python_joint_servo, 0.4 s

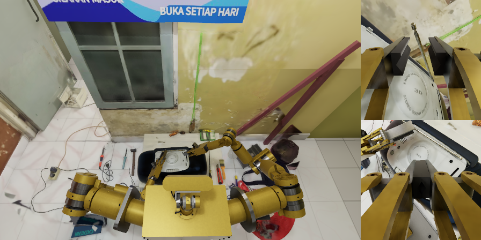R joints -59 73 64 -105 46 90 11, 392 -23 521, 16 58 -79, 72 -62 -31, 0. L joints 71 76 2 -84 -119 -79 17, 443 136 427, 93 -31 -19, -2 -57 82, 26. Camera -183 32 1787, 56 -1 -83, -1 -100 1
right.servo_j([-1.023, 1.281, 1.111, -1.827, 0.803, 1.567, 0.186])
right.gripper.move(0.000)
left.servo_j([1.231, 1.335, 0.033, -1.462, -2.071, -1.385, 0.294])
left.gripper.move(0.026)

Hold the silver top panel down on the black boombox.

right.servo_j([-1.021, 1.279, 1.107, -1.826, 0.805, 1.564, 0.188])
left.servo_j([1.222, 1.342, 0.029, -1.444, -2.077, -1.374, 0.281])
left.gripper.move(0.027)
